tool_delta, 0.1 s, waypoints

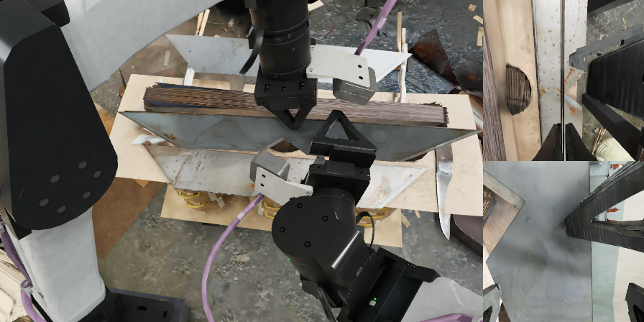R 84 414 199, 12 24 96, 10 -97 22, 89. L 39 401 230, 14 95 -27, -13 -25 -96, 3. Camera 542, -7 92 39, 100 8 0

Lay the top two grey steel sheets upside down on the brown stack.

R484481467505498489501 L499504495499499500497
